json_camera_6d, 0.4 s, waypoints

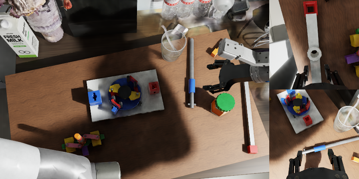R 221 -36 861, -65 8 76, 26 -91 31, 61. L -139 279 897, -26 32 91, -8 -95 31, 39. Camera 1042, 0 -32 -95
{"right": {"position": [0.221, -0.036, 0.861], "rotation": [-0.716, -0.397, -0.575, 0.256, -0.915, 0.312], "gripper": 0.061}, "left": {"position": [-0.139, 0.279, 0.897], "rotation": [-0.962, -0.011, -0.272, -0.076, -0.948, 0.309], "gripper": 0.039}}

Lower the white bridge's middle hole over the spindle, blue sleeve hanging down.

{"right": {"position": [0.221, -0.036, 0.861], "rotation": [-0.716, -0.397, -0.574, 0.257, -0.915, 0.311], "gripper": 0.062}, "left": {"position": [-0.143, 0.286, 0.912], "rotation": [-0.962, -0.013, -0.273, -0.076, -0.947, 0.313], "gripper": 0.040}}
